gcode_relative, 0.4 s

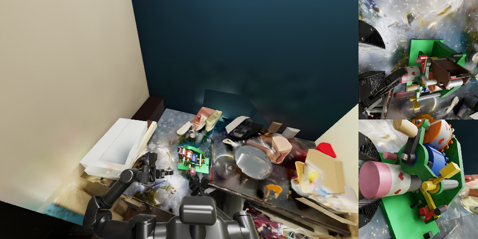R 429 -29 56, 91 11 -41, -15 -83 -54, 61. L 364 144 217, 39 -52 -76, -22 -86 47, 37. Camera -75 76 1192, 70 -1 -71, -2 -100 0

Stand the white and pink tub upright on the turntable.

T1 G91 G1 X-11.6 Y1.7 Z0.6 A0.0 B0.0 C0.0 S20.1
T2 G91 G1 X0.0 Y0.0 Z0.0 A0.0 B0.0 C0.0 S37.3
